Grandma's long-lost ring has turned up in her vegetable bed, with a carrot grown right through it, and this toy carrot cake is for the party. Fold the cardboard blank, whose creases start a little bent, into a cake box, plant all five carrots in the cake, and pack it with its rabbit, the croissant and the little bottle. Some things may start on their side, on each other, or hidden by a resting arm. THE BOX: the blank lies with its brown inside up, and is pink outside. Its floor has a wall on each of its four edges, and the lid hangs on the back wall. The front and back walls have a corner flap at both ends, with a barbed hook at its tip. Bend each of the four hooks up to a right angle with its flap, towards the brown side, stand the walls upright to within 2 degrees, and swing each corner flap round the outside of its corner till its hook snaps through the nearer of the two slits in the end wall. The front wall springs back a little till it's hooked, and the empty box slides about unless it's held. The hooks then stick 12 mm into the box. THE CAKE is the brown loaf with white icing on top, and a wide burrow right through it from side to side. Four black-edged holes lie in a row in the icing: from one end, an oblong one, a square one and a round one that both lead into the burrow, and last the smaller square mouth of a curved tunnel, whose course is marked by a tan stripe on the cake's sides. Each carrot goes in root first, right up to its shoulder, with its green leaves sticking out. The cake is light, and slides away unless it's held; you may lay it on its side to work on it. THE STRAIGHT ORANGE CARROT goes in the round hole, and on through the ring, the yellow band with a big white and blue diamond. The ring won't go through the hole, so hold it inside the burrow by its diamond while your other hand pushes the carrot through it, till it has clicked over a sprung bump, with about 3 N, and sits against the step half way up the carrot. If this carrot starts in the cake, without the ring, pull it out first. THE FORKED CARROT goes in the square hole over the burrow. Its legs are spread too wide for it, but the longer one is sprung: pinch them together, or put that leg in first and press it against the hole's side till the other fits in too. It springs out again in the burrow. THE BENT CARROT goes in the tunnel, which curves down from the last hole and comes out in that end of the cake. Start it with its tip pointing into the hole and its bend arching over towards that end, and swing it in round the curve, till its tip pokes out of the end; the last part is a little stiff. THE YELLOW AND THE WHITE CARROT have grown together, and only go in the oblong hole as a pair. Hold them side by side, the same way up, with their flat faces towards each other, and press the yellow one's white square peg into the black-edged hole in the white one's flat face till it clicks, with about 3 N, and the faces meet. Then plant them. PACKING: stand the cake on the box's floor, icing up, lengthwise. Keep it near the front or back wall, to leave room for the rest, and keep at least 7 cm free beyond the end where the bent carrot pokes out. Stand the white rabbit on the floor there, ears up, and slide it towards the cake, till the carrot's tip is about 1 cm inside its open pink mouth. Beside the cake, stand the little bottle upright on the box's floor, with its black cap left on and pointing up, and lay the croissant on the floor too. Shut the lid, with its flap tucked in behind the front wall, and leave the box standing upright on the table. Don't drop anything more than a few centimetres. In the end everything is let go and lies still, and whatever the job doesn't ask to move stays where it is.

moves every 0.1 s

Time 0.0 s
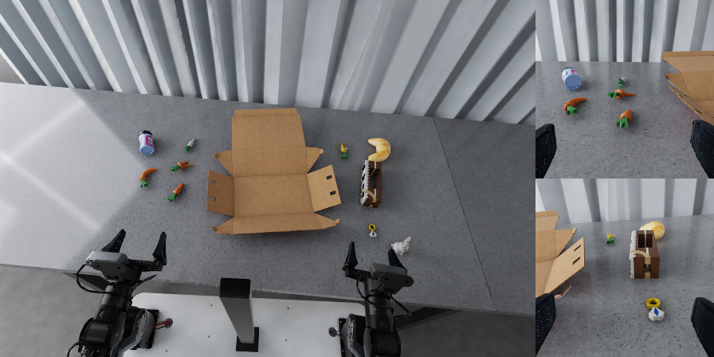C556 R577682321512513598599509486100 L428678325507506600600498493100

R499498502495499498500 L505500501496503499500
R497495505491497497500 L510501503491506498500
R492488516480493492500 L523502507479511496500
R489476526473488488500 L533498511469515495500
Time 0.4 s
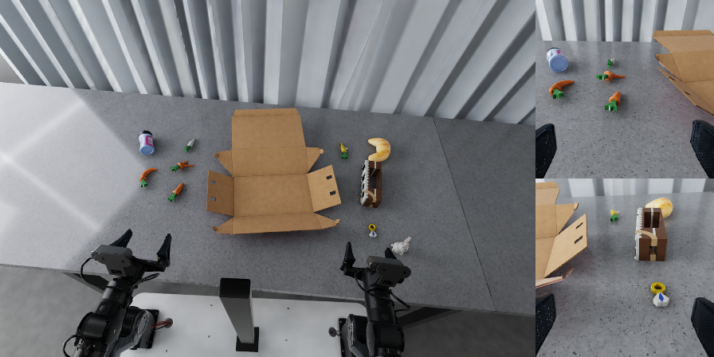C556 R575684323508531595599505490100 L432681326515523596599496486100

R484475541469482485460 L543497518461515497460
R488482532479487489460 L533497514473508498460
R485488537478484491460 L536500517471505502460
R481495543476482493460 L545504524471499509460
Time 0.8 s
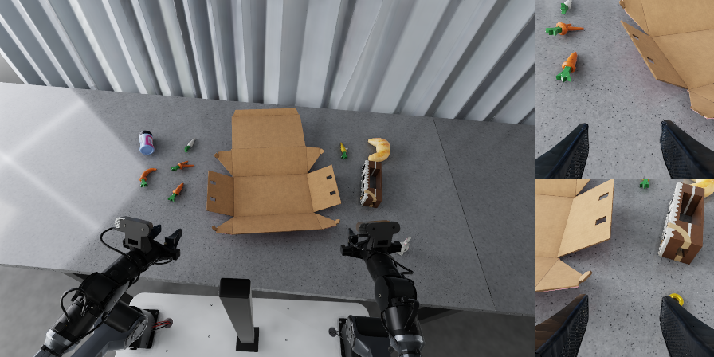C556 R570681335497560580599492509043 L445681330525557578597490476044

R477499552474477492460 L556504532470496516460
R480499541482482495467 L551502530481492516465
R485498526489487498482 L542501524490492516481
R491494511496494500500 L521499513496493511500
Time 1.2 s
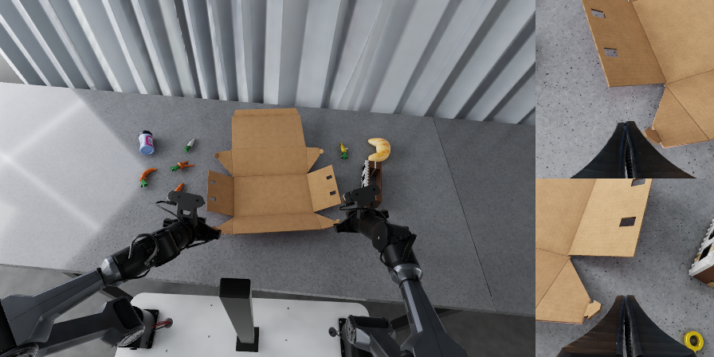C556 R566685348488577562595492529000 L464684338512578562598501480000

R494490504500497500500 L505494507500494508500
R496488501 L493491503502496505500
R498487501 L489490502502496504500
R499487501 L488490502502497504500
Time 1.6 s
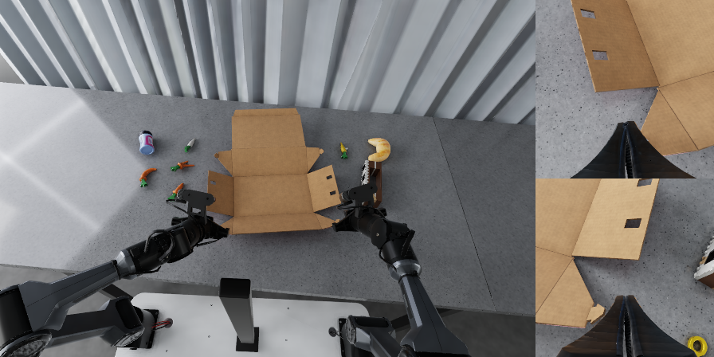C556 R565685348487578561595492530000 L467685339509579561598503481000

R499487501 L488490502502497504500
R499487501 L488491502502497504500
R499487501 L488491502502496504500
R499487501 L487491501502496504500
R498487501 L487491501502496504500
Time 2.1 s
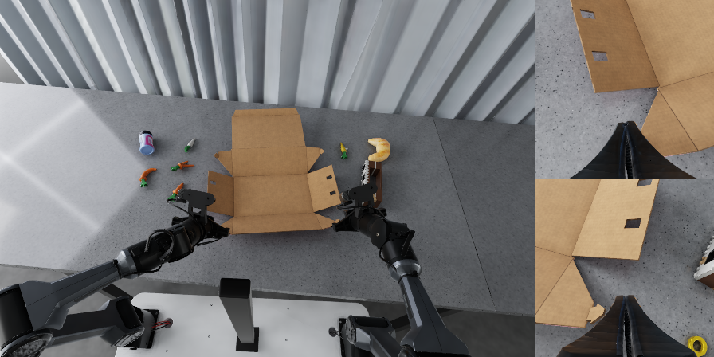C556 R565685348487578562595492531000 L467685339509579561598503481000

R498487501 L488490501503497503500
R499489500 L488490501503497503500
R499491500 L488490501503497503500
R499491500 L488490501502497504500
R499491500 L488490501502497504500
R500492500 L488490501503497504500
